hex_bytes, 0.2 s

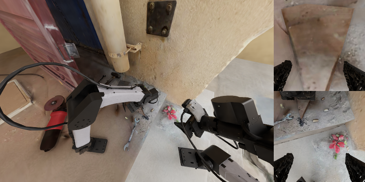R 208 399 115, -39 80 45, 76 0 65, 93. L -38 541 263, -29 90 32, 76 1 65, 94. Camera 865, -4 81 58, 100 5 0

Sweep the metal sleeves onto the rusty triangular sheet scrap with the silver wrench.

8047FB8038008008000008088058017F77FE7FE000
